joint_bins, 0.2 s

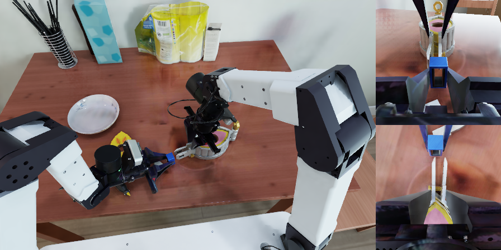R joints 25 111 79 -54 -18 97, 301 -85 65, -10 32 -94, 94 34 2, 21. L joints -38 122 28 77 33 11, 271 -13 36, 32 -91 -26, -94 -33 -1, 22. Camera -35 -37 623, 59 -6 -80, -11 -99 0

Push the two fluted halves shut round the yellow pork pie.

128 128 129 128 128 128 48 128 128 128 128 128 128 0
